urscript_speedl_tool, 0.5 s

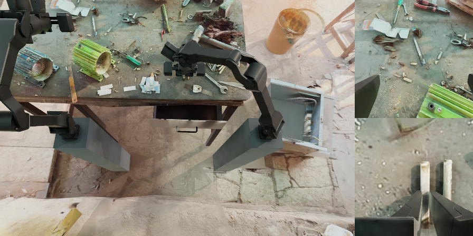R 44 903 552, 1 96 28, 100 0 -3, 6. L -447 637 615, 2 64 77, 100 -2 -1, 86. Camera 920, 1 94 34, 100 -1 0

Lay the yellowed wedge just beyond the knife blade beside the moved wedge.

speedl(in_tool([0.001, -0.001, -0.001, 0.00, 0.00, 0.01]), a=5) # right
rq_move(205) # right
speedl(in_tool([0.000, 0.000, 0.000, 0.00, 0.00, 0.00]), a=5) # left
rq_move(0) # left
